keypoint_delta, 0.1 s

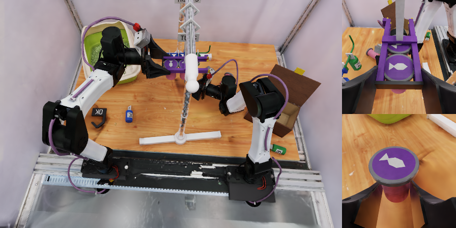R 103 848 582, -88 9 47, 47 4 88, 40. L -6 588 505, 100 0 -1, -1 0 -100, 64. Camera 921, 1 89 46, 100 -1 0

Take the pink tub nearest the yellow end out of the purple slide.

R481537525501490496480484472 L500500500500500516500500483
